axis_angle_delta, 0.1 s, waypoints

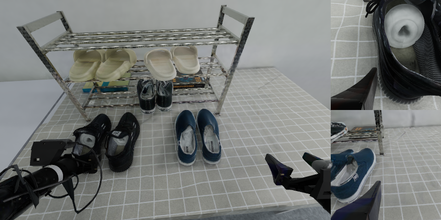R 169 -295 139, 93 -1 -36, -1 -100 -1, 100. L 240 327 57, 69 -2 -72, -3 -100 0, 99. Camera 15 43 504, 70 -1 -71, -4 -100 -2

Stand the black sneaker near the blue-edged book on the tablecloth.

right position: 0.0 0.0 0.0
left position: -1.0 0.0 3.0; rotation: -0.08 -0.99 0.09 7.8; gripper: 10.0
